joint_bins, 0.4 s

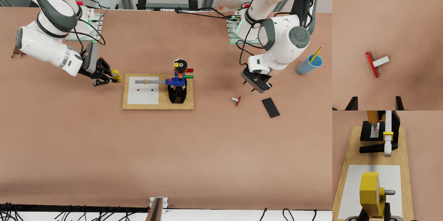R joints 114 -32 -90 -144 14 158 -84, 441 -216 206, -1 65 -76, 100 1 0, 22. L joints 74 -19 -88 -146 -31 141 58, 433 436 133, 0 -1 -100, -75 -66 1, 50. Camera 840 27 936, -32 0 -95, -1 100 0

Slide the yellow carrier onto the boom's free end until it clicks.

145 129 120 134 127 131 135 1 128 128 128 128 128 128 128 145
